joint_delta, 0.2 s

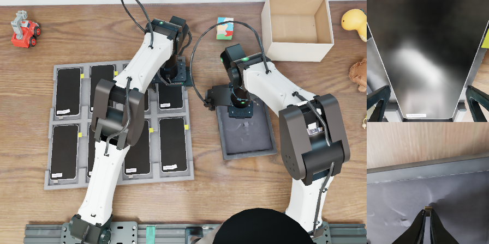R joints 19 118 81 -55 0 -68, 349 -131 26, -4 -2 -100, 100 -6 -4, 8. L joints -23 147 129 -78 3 -25, 430 69 20, -12 -1 -99, 6 -100 0, 92. Camera 18 15 885, 33 1 -94, 0 -100 -2

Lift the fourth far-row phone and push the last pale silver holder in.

R493496512500501343492 L500500500500500500501
